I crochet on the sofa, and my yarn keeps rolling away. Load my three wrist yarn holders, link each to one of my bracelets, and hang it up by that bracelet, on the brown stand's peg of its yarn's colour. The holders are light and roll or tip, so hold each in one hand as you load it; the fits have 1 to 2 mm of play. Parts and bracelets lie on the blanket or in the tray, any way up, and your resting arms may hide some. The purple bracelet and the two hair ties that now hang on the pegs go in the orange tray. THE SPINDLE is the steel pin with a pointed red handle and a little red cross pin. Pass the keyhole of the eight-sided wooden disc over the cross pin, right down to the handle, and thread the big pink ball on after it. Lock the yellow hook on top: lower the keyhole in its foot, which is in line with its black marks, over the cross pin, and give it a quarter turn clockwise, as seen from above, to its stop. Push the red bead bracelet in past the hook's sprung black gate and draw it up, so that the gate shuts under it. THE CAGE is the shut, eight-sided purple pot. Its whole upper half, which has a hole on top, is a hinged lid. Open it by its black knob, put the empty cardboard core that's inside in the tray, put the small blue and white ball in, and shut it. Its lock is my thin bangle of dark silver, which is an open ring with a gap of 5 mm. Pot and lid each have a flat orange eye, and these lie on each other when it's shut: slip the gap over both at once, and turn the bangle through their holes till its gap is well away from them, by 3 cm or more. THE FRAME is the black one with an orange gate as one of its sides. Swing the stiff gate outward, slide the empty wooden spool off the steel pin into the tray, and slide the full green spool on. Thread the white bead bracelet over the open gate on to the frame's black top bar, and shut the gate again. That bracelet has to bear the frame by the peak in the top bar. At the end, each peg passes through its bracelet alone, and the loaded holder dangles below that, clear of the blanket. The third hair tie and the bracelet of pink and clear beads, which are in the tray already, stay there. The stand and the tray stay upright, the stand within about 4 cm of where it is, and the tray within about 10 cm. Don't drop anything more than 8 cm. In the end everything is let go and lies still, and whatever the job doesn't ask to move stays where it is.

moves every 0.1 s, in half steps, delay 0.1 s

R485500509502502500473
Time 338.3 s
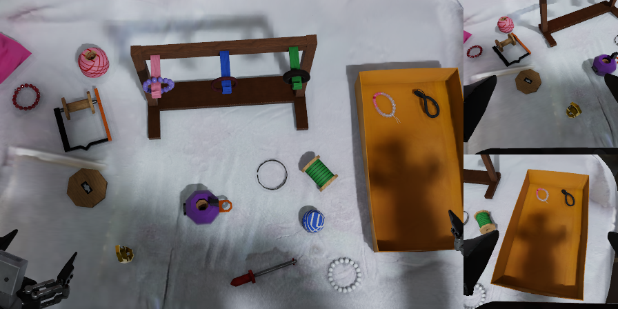C572 R599744312483560578598500521099e624696163 L433741294526556578594504466098e422697146

R468498519502502500473
R445496527504502502480e527500538
R439492535506502503495e534498549
R416496541504502500500
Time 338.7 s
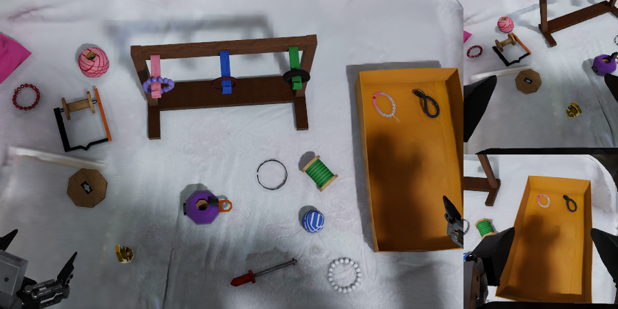C572 R593744316486559580598500518073e626699169 L433741294526556578594504466098e422697146

R401494552506504501500
R387488559510502503500e490564592
R389490559510504503500e486562599
R389494557506502503500
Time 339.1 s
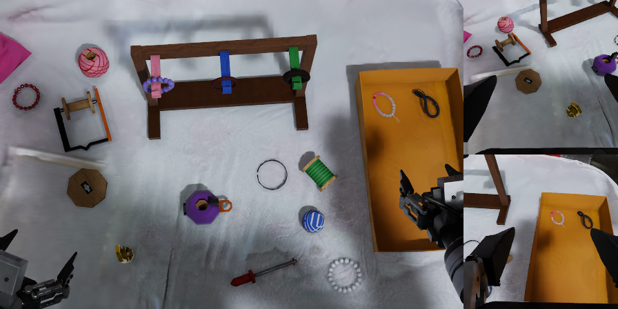C572 R576743327490555583599499513072e624709183 L433741294526556578594504466098e422697146

R389496557506502503500
R395492559508504503500e440566595
R395496557508506503500e443552600
R397496557506504503500
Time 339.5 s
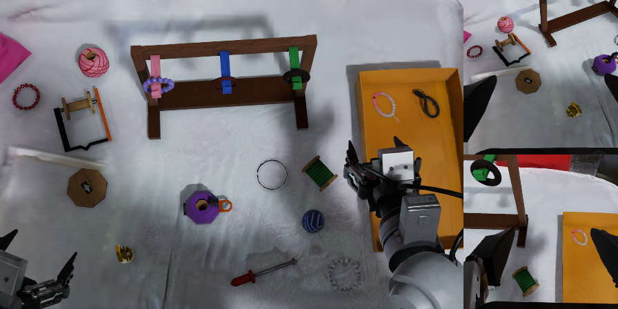C572 R556741338493550586600499509072e613723201 L433741294526556578594504466098e422697146

R399498554506504503500
R416498549506504501500
R424500544504504500500e461510579
R443500535504504500500e486496573
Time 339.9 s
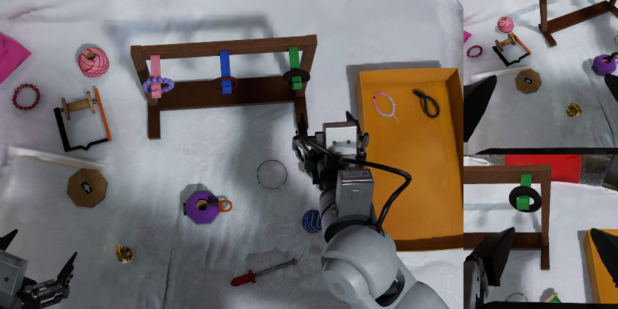C572 R538741348495547588600500505072e600732216 L433741294526556578594504466098e422697146

R453498528
R473504512
R492500505
hold
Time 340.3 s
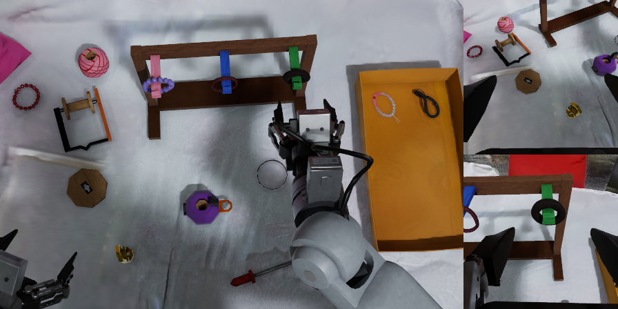C572 R530740353496545589600500505072e597731226 L433741294526556578594504466098e422697146

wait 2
R498514526504494500500
R496526546504490500500
R504528543502492498500
R501520534502494498500e531474537
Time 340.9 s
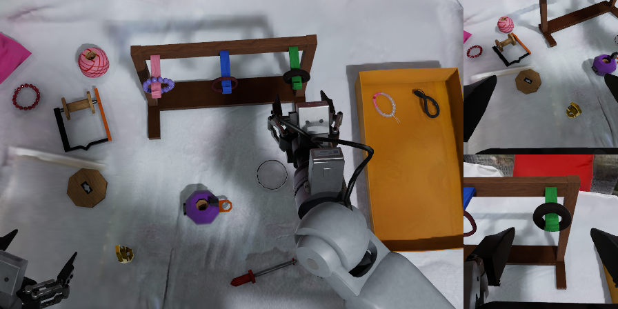C572 R529743358492543590600501509072e599730228 L433741294526556578594504466098e422697146

R499518530502494498500e533472537
R502516528502494498500
R498516522
R499512516500496500500
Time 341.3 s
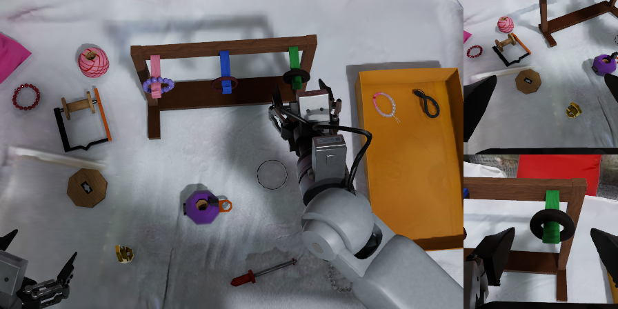C572 R529746364488542590599500513072e603726234 L433741294526556578594504466098e422697146

R497508514e511488517
R499506514e510488519
R501508514
R499508514
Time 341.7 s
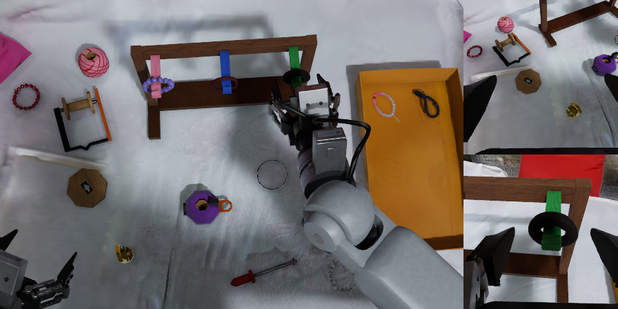C572 R529748367487542590599500514072e604724237 L433741294526556578594504466098e422697146

R497508512
R497502506500500500495
R498502502500500500495
R498500500500500500494e505494506
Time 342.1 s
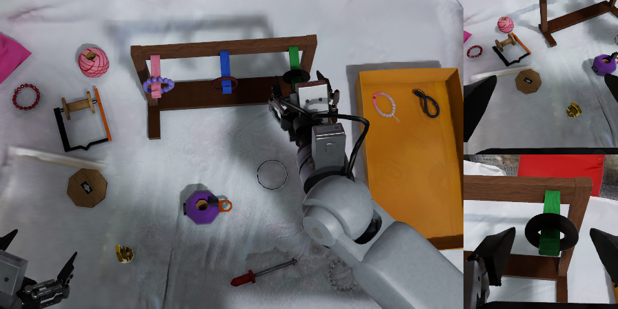C572 R529749369487542590599500514070e604724238 L433741294526556578594504466098e422697146

R498500500500500500494e505494506
R500498500502500500494
R500500500502500500494
R500502500500500500494
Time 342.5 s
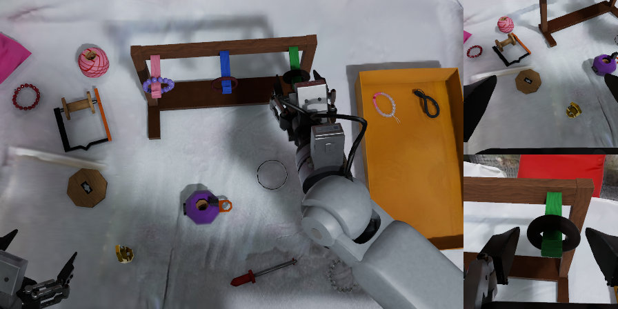C572 R529748369487542590599500514063e604723239 L433741294526556578594504466098e422697146

R500502498500500500494
R500502498500500500494
R500502498500500500494
R500502500500500500494
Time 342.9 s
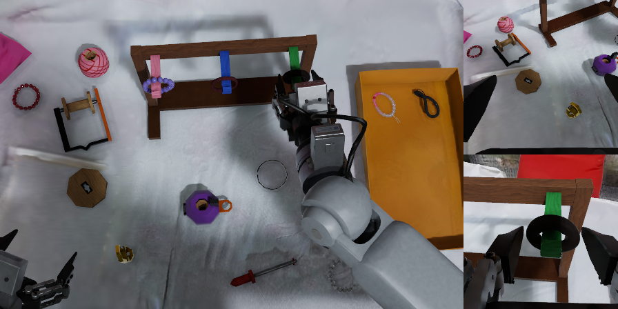C572 R529749369487541590599500514055e604723239 L433741294526556578594504466098e422697146

R500502500500500500494
R500500500500500500494
R500500498500498500494
R500500498500498500494
